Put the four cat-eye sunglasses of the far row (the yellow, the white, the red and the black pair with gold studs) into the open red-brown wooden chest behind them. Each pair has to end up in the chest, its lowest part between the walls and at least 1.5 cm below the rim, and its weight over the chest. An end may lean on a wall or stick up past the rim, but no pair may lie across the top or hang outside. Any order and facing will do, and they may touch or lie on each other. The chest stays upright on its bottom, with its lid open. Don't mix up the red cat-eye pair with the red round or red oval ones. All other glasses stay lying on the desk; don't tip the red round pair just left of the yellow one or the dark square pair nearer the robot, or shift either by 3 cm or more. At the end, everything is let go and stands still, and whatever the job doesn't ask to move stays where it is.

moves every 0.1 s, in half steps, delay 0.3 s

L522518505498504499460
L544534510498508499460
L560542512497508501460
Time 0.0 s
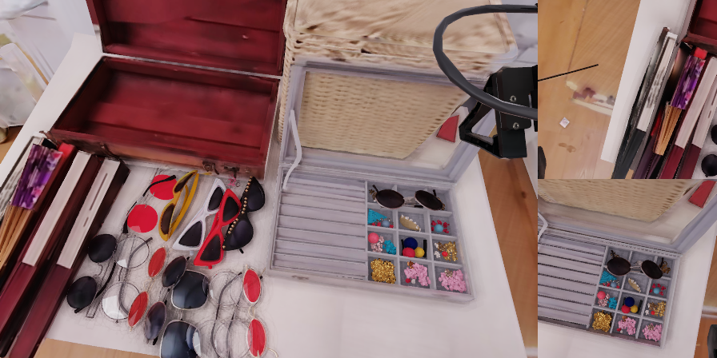C559 R564563307495589545599500513098 L391562299492588547599501516098

L561538509499506502474
L560534508501504503485
L555536508502502501500
L555536508502502501500
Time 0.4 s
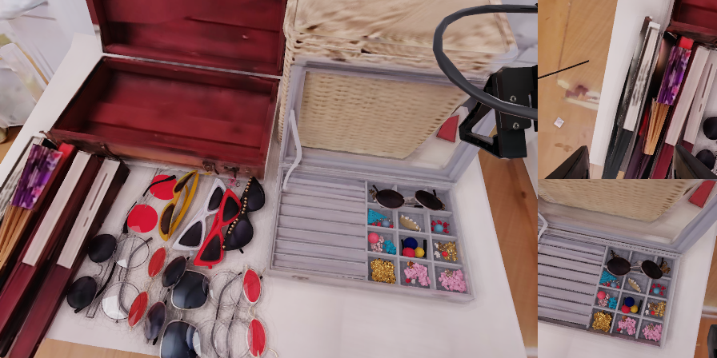C559 R564563307495589545599500513098 L399569302496590543600500508042

L555536508502500501500
L557536509502502501500
L556538511502502501500
L556538511500502500500
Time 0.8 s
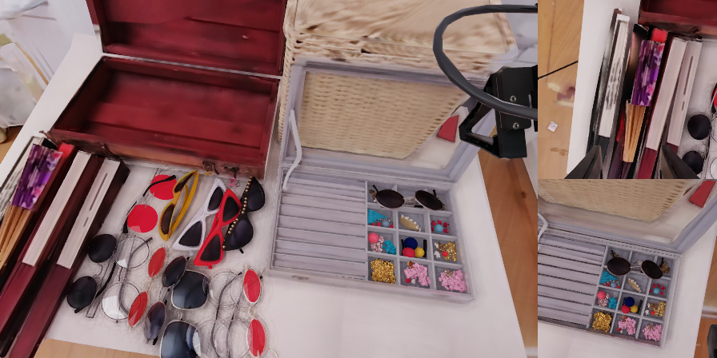C559 R564563307495589545599500513098 L409576304499591542600501502034

L555540513499502502500
L555544514497502501500
L557550515497502503500
L557550515497502501500
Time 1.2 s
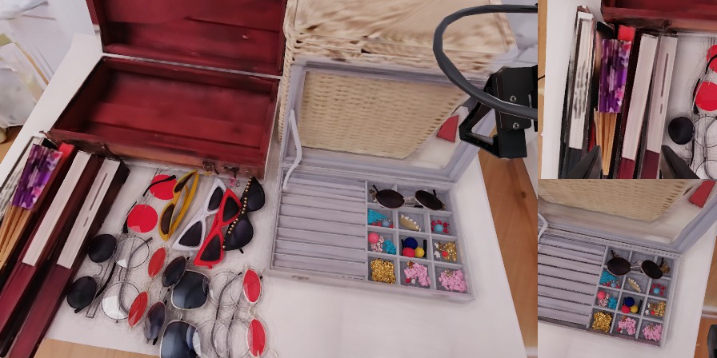C559 R564563307495589545599500513098 L422585306502591541600501495034

L557550515497502501500
L557550515497502501500
L557550515495504502500
L557550515495504502500
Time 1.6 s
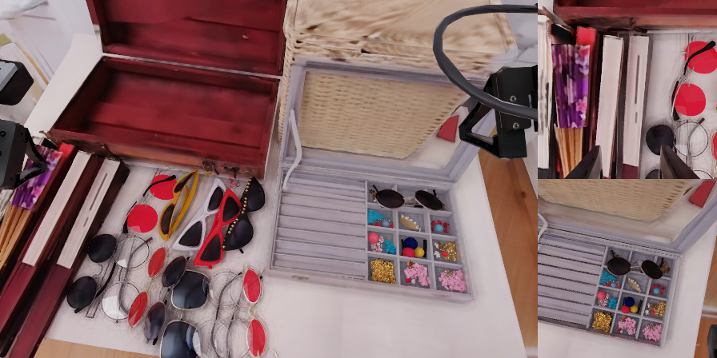C559 R564563307495589545599500513098 L431592308504592540599501489034

L558550516497504501500
L558550516497504501500
L559552514497504501500
L537534509
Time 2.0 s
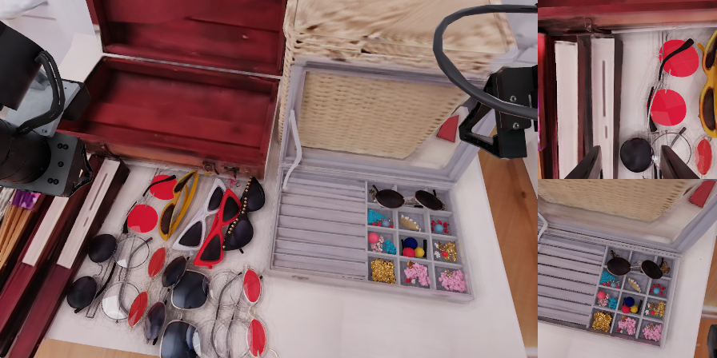C559 R564563307495589545599500513098 L442600310506593537599500484034

L532532507497502501500
L532528511499502502500
L538530514
L527520509
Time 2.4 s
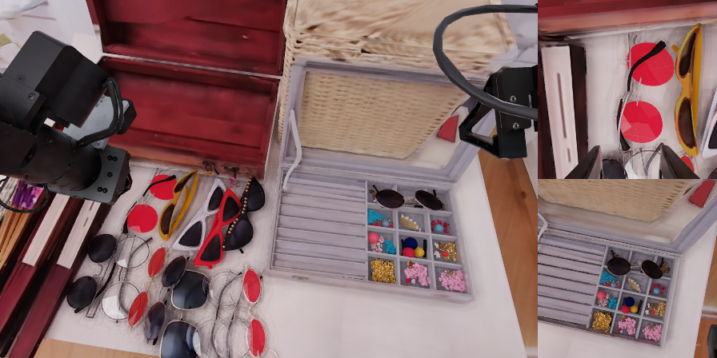C559 R564563307495589545599500513098 L452609312508594534598500479034

L522510514502500501500
L522504516
L523506516504500500500
L524500519
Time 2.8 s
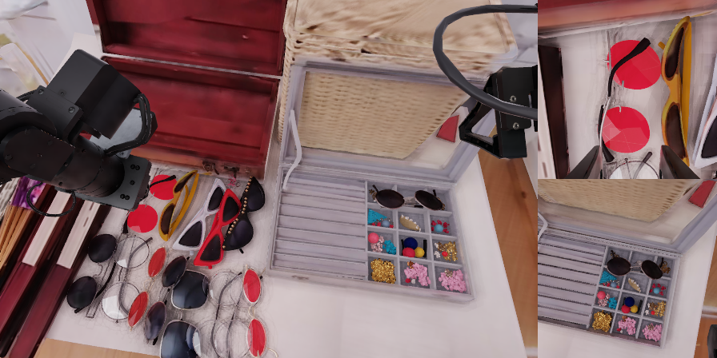C559 R564563307495589545599500513098 L457614312508595532597500476034

L523498518505500498500
L523498518
L524496521
L526494522506500496500
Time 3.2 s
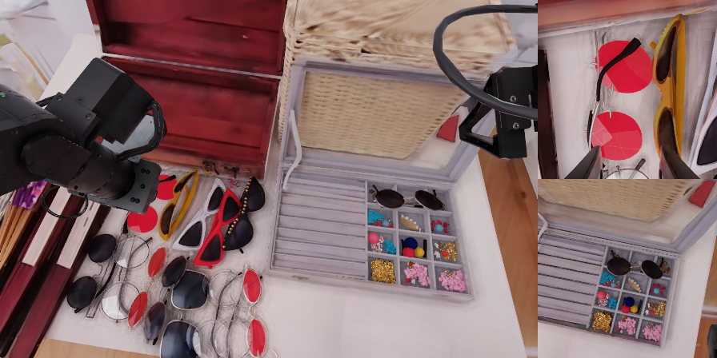C559 R564563307495589545599500513098 L459617312508595531597500475034

L521488522508500497500
L517482522508500497500
L515480521508500497500
L515480521508498497500
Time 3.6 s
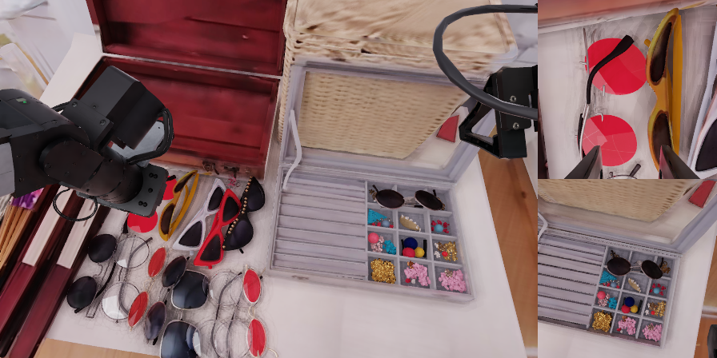C559 R564563307495589545599500513098 L461620312507595529596501474034

L515480521508498497500
L515480521508498497500
L511484515508498497500
L505492509
L500496504
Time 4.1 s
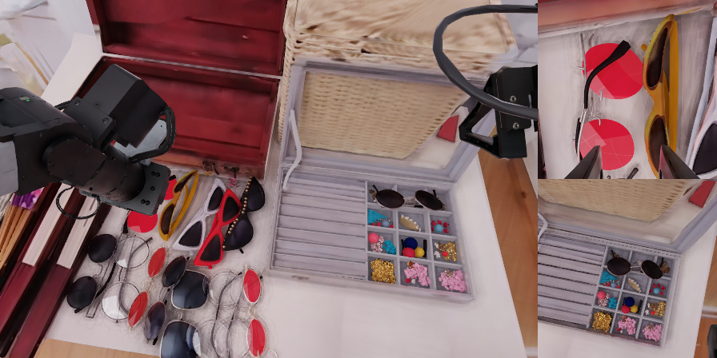C559 R564563307495589545599500513098 L462619313508595530596500474034

hold
hold
hold
hold
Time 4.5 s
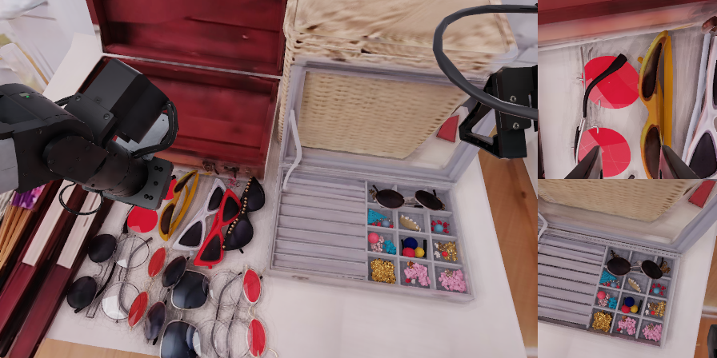C559 R564563307495589545599500513098 L463618315508594532597500474034

L514506508
L528514516
L534528517
L529538512
L515544506
L506544502
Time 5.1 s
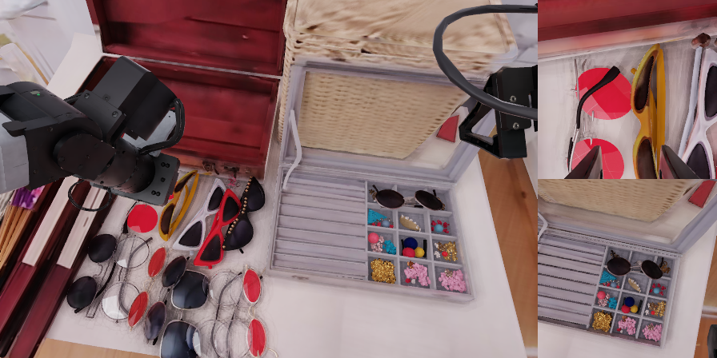C559 R564563307495589545599500513098 L465618316509594534597500474034

L497538497
L490544487493500506500
L486550481491500507500
L485552479491500507500
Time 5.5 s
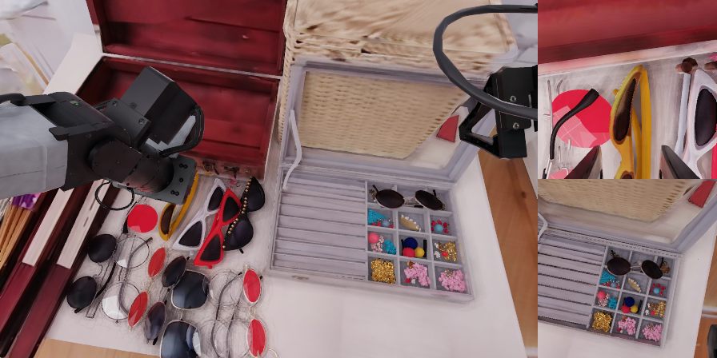C559 R564563307495589545599500513098 L470623320510593535597499474034

L484552476491500507500
L484548476491500507500
L482548475491500507500
L482548475491500507500
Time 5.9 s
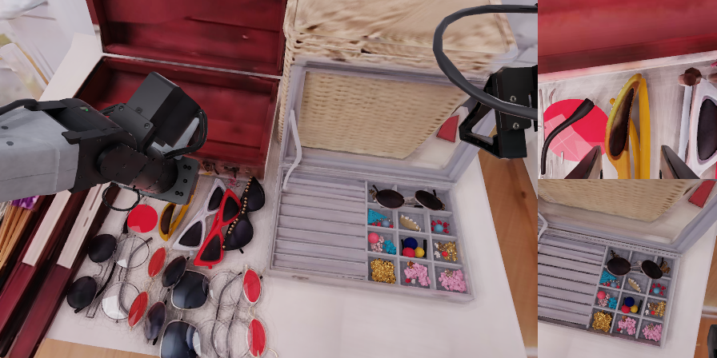C559 R564563307495589545599500513098 L471625321511593536597499474034

L482546475491502507500
L484540476491502507500
L484534476491502507500
L484530476491502507500
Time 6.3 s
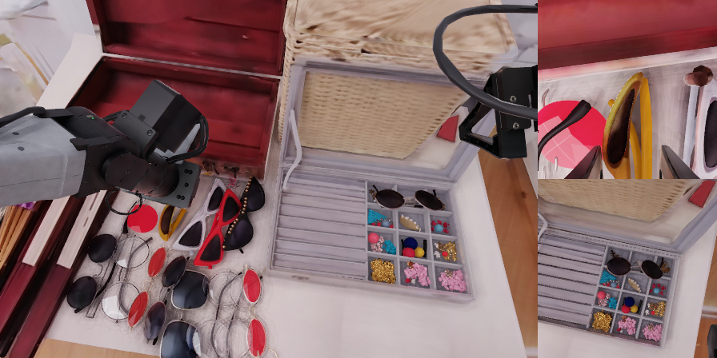C559 R564563307495589545599500513098 L471628321511593536597499475034

L484530476491502505500
L484530476491502505500
L488524482493502506500
L494514489
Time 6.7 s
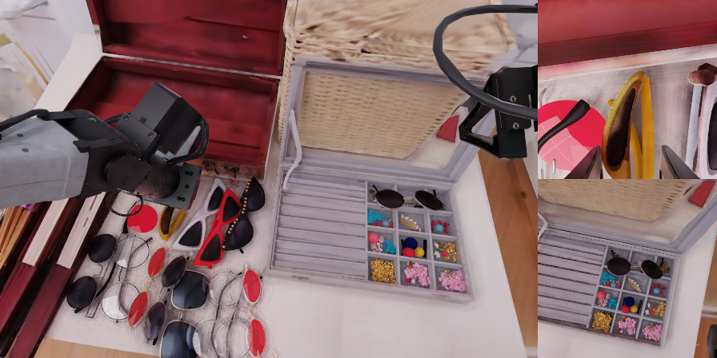C559 R564563307495589545599500513098 L470630321510593536597499475034

L498506495
L498504495
L499502497
hold
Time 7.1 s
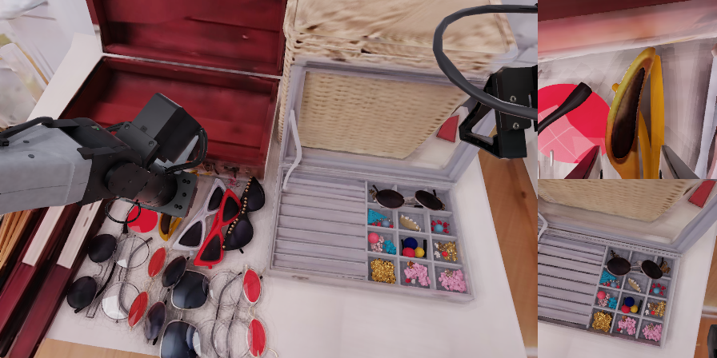C559 R564563307495589545599500513098 L469632319509594533597500475034

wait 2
L499500497500500500492
L498500499500500500492
L498500499500500500484
L500498500500500500484
L500498500500500500487
L500498500500500500491
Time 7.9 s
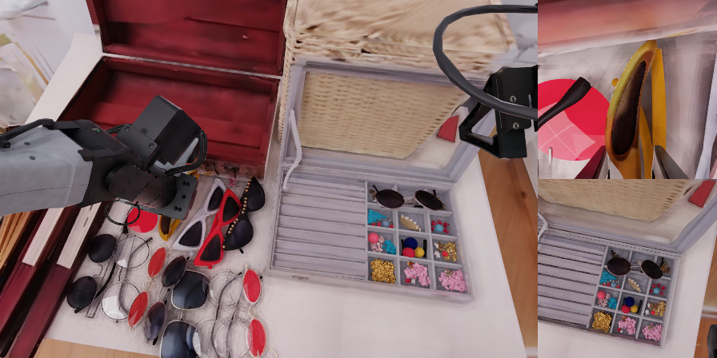C559 R564563307495589545599500513098 L468633318508594533597501474026

L499498502500500500492
L499498502500500500495
L502498501501500498495
L501486494
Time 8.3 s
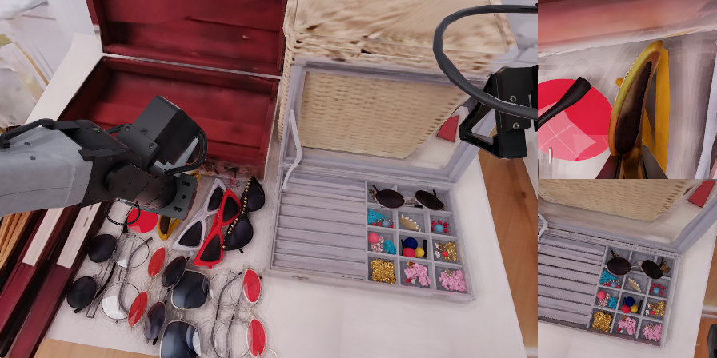C559 R564563307495589545599500513098 L468633318508594533597501474011

L499474487
L498446473
L500418465
L505376483507498494491
L510346502510496491491
L520372526516494487491
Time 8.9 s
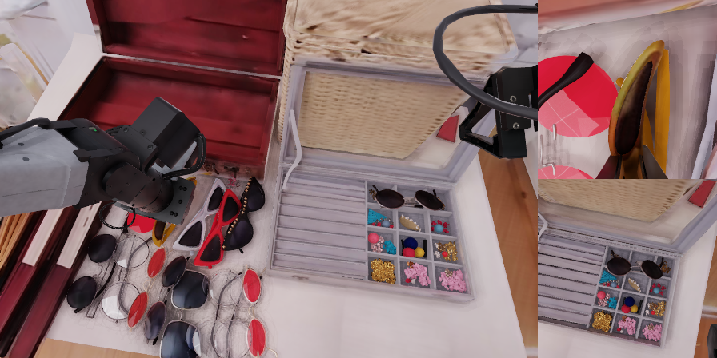C559 R564563307495589545599500513098 L467631314506596528596503473011

L523408534520494484491
L513448521514494488491
L509464515510494491491
L511464515510494491491
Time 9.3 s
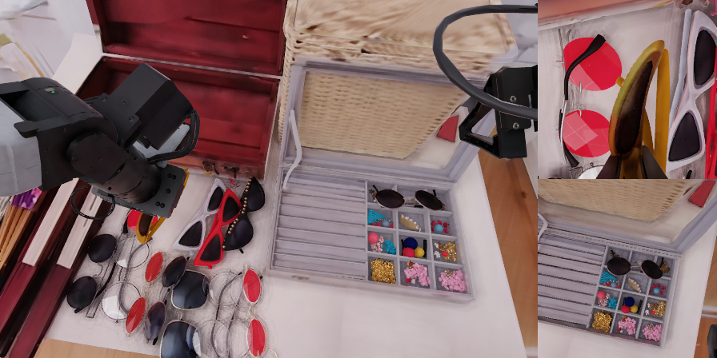C559 R564563307495589545599500513098 L467616311505596527596503472010

L511464515510494491491
L509464515510496491491
L506470511509496493491
L503482508506498496491
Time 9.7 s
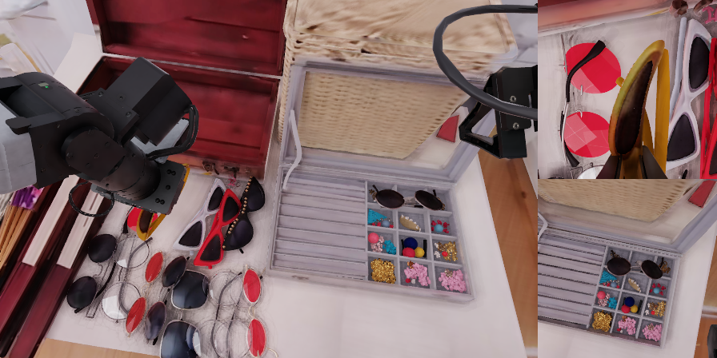C559 R564563307495589545599500513098 L467615311506596528596502472010

L502494505
hold
hold
hold
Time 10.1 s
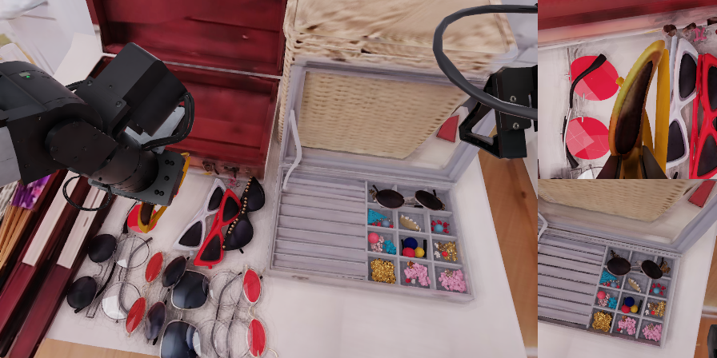C559 R564563307495589545599500513098 L468611313508594532597500474010

hold
hold
L488502523
L473502547
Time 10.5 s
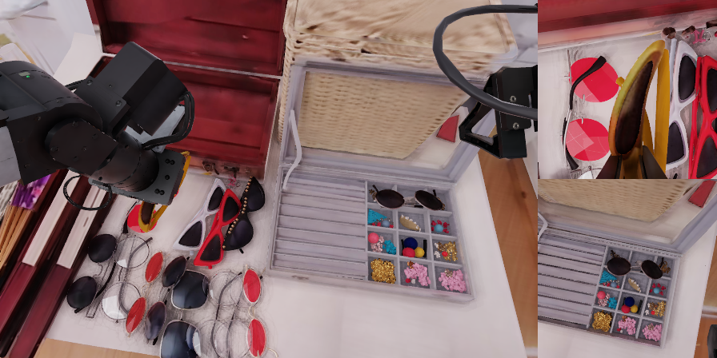C559 R564563307495589545599500513098 L468611313508594532597500474010

L466504566499504502491
L459516572495508502491
L463528567492512503491
L466528566490512502491
L468524565491514501491
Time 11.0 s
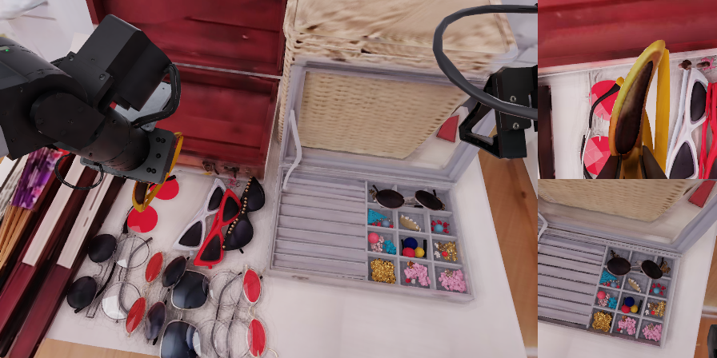C559 R564563307495589545599500513098 L464608321508593536597500477010

L467524562491514501491
L463528561490514502491
L465530561488512502491
L465530561489512500491
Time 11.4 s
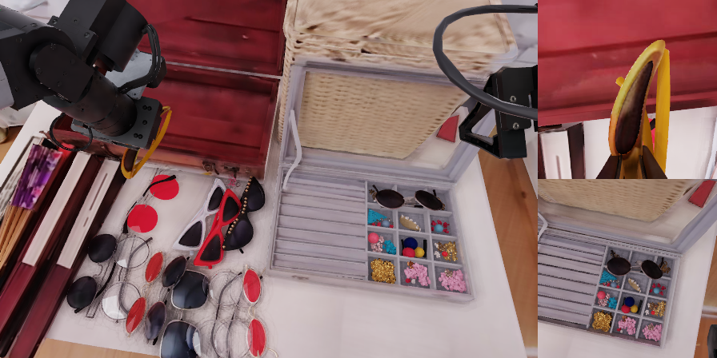C559 R564563307495589545599500513098 L459608332508593537597501476010

L465530561489512500491
L463530561489512500491
L465532561490514498491
L465534561490514498491
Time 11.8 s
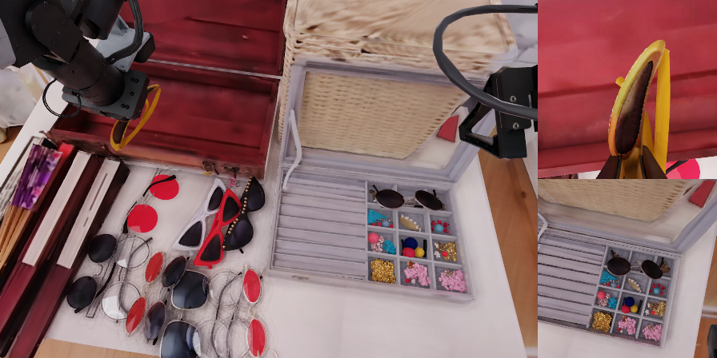C559 R564563307495589545599500513098 L451607345508593537597502474010

L465536561490512498491
L468546560490512498491
L469558557490512498491
L477580540490512498491
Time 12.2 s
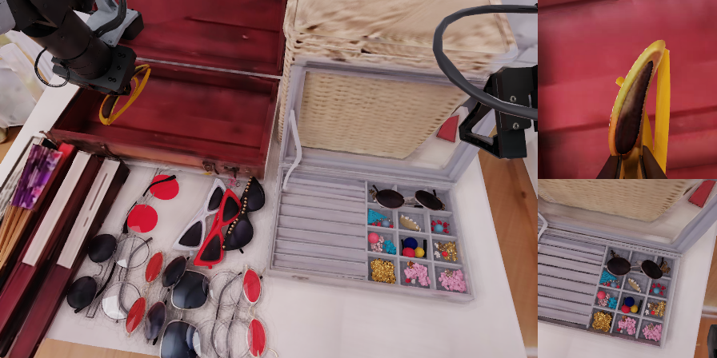C559 R564563307495589545599500513098 L445607357508593536596502472010

L484592522488510497491
L493584510488508497491
L497582497488508497491
L499582491486506496491
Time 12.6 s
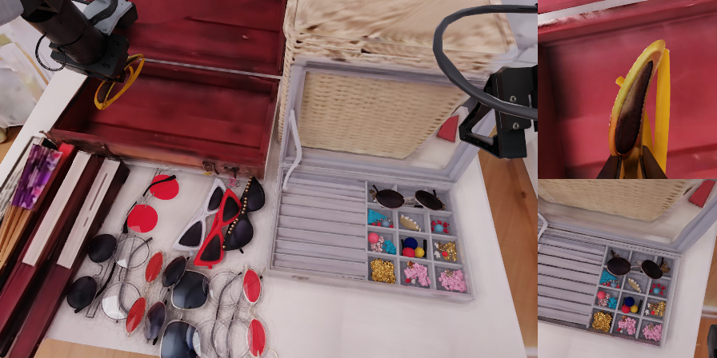C559 R564563307495589545599500513098 L440612367509593537596503470010

L497586481484506497491
L495584481484506497491
L496582479484506497491
L494576478484504497491
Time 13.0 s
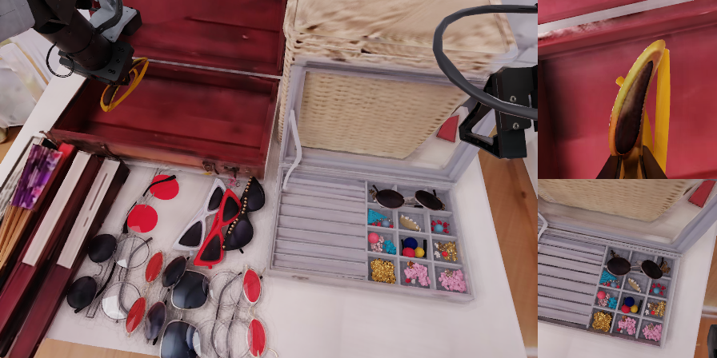C559 R564563307495589545599500513098 L440616370509592538595503469010

L494572478484504497491
L494570478484504497491
L493570480484504497491
L494568478484504497491
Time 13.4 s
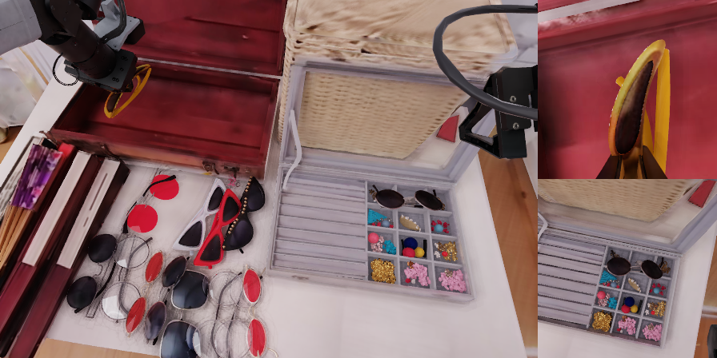C559 R564563307495589545599500513098 L440620370510592538595503469010

L494566478484504497491
L494564478484504497491
L493562480484504497491
L494560478484504497491
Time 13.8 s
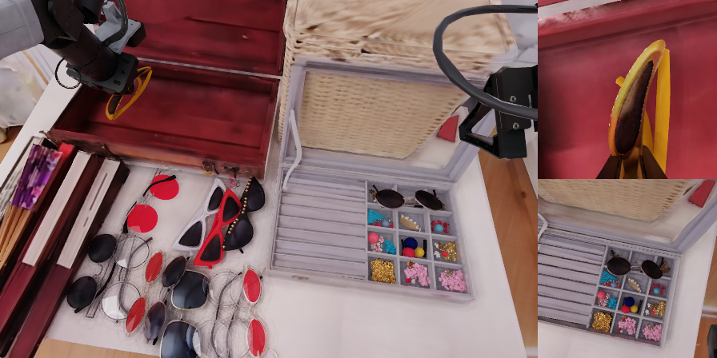C559 R564563307495589545599500513098 L440622370510592538595503469010

L495552481486504498491
L499534487490504498491
L502514494
hold
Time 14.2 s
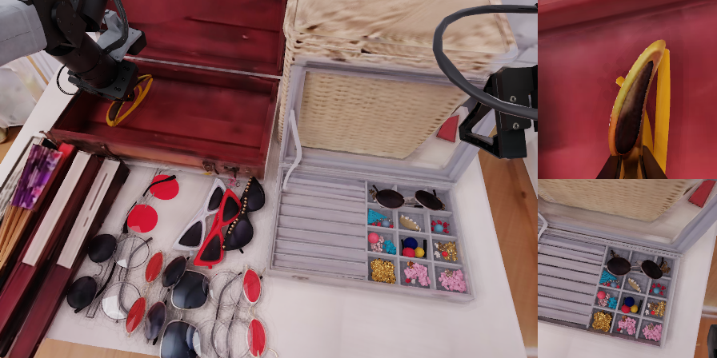C559 R564563307495589545599500513098 L439627368510593534595501468010

hold
hold
hold
L496496498499498502525
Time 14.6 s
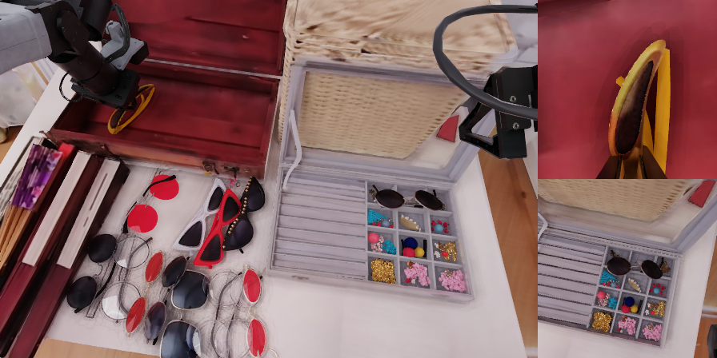C559 R564563307495589545599500513098 L439630367512594532594499467010

L497494497499498502525
L494454484502498501518
L493416471
L500398459
L512376462513498499500
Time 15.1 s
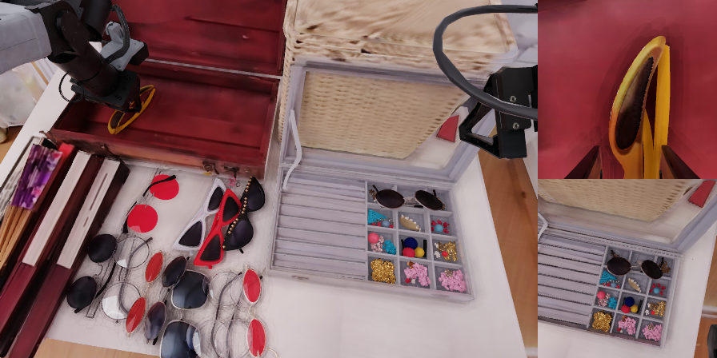C559 R564563307495589545599500513098 L439630366512595530594499467034

L528392453516500498500
L539424443513500499500
L555454437509500499500
L559464438508498501500
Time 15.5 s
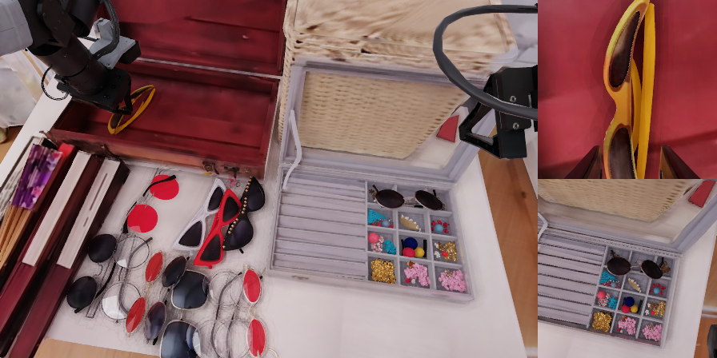C559 R564563307495589545599500513098 L438624360511596526594498467034

L555464441511496500500
L550460443513494501500
L548458442513494501500
L549460445513494499500
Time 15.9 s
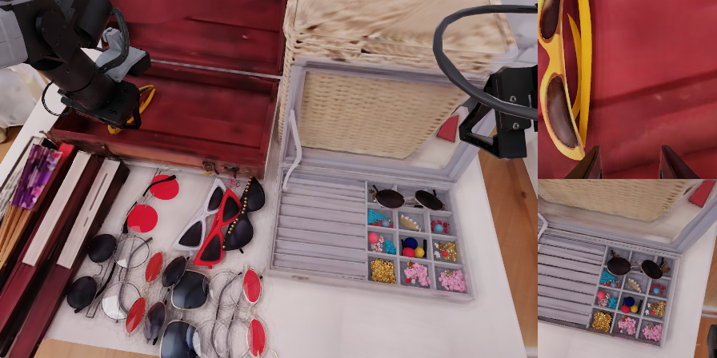C559 R564563307495589545599500513098 L446620347513596526593497463034

L549462445513494499500
L548464442511494500500
L548464442511492500500
L549466445512492498500
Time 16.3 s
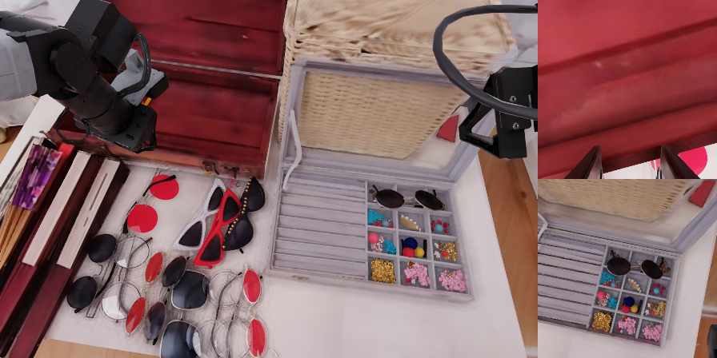C559 R564563307495589545599500513098 L455620336513596526592498461034

L548466444513492499500
L548468444513492499500
L543468449514492497500
L537468459512492497500
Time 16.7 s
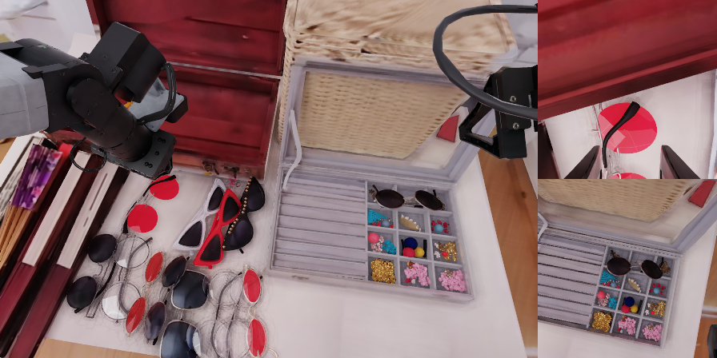C559 R564563307495589545599500513098 L463620325513596525592498460034

L529468467512490497500
L518468484512490497500
L516470487512492497500
L515468489512492497500
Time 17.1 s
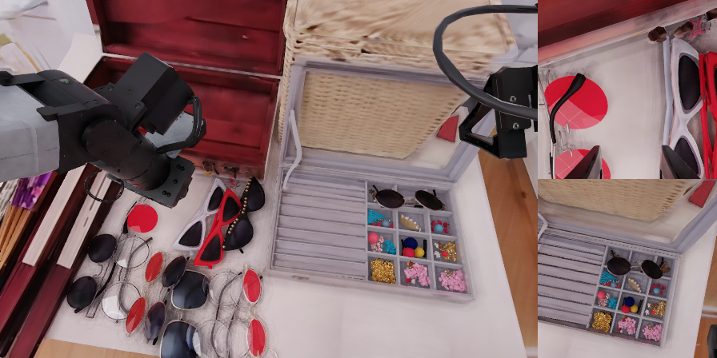C559 R564563307495589545599500513098 L471620315512596525591499459034

L516468487512494498500
L516468487512494497500
L513468490512494497500
L511470489512494497500
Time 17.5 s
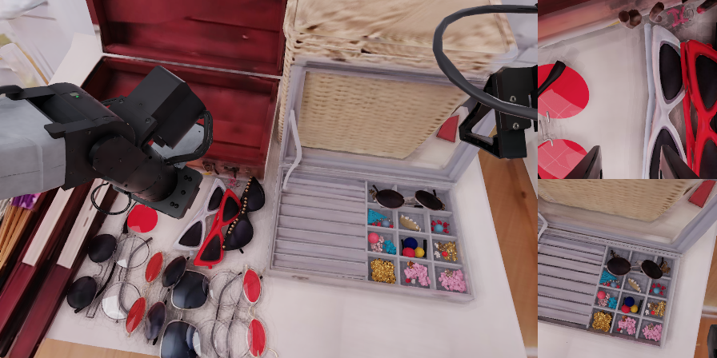C559 R564563307495589545599500513098 L473620312512596525592499460034

L512468492512494497500
L512468492512494497500
L510468498512494497500
L506468502512494497500
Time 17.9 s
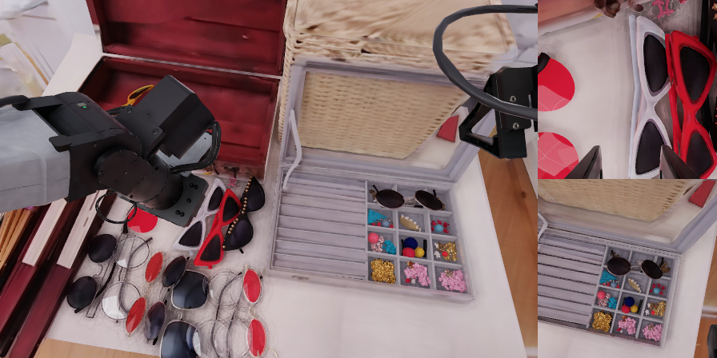C559 R564563307495589545599500513098 L475620309512596526592499460034

L503468503512494497500
L502470505512494497500
L503470503512496497500
L503468503512496497500
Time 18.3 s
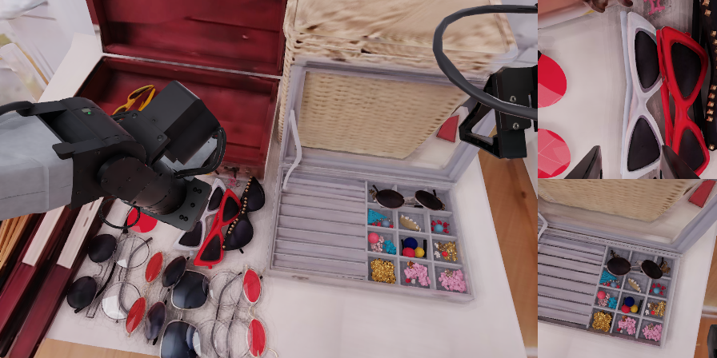C559 R564563307495589545599500513098 L476620308512596526592499460034

L502472505510496498500
L500484504507496499500
L500496504
hold
